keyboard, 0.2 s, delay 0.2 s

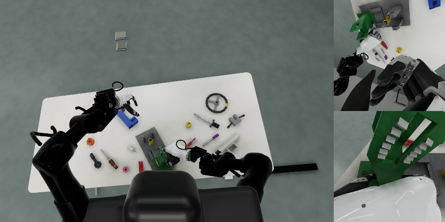R -36 1191 259, -71 58 -40, -49 1 87, 34, tips -36 117 223, -30 168 204, -40 120 159, -60 125 150, -80 130 142. L -151 940 432, 63 76 -13, -20 32 93, 59, tips 36 107 226, 29 181 206, 41 123 159, 61 128 151, 82 135 145. Camera 1224, -1 91 41, 100 2 0

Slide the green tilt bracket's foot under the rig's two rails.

R> a1 w2 x34 L> z5
